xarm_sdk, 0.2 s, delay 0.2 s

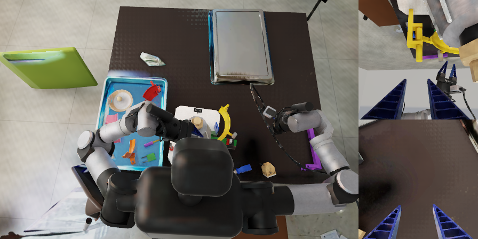R 393 -404 181, 33 20 -92, 83 -53 18, 51. L 248 -47 318, -7 -70 -71, 99 -10 0, 35. Camera -47 22 1341, 35 2 -94, 4 -100 -1
right.set_servo_cartesian([393.2, -403.8, 180.9, 168.9, -19.9, 61.6])
right.set_gripper_position(418)
left.set_servo_cartesian([248.4, -47.2, 317.7, -179.9, 44.9, 84.2])
left.set_gripper_position(290)

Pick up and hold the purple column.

right.set_servo_cartesian([380.9, -459.7, 158.1, 170.5, -26.1, 43.6])
right.set_gripper_position(425)
left.set_servo_cartesian([248.7, -47.1, 317.8, -179.8, 44.9, 84.2])
left.set_gripper_position(297)
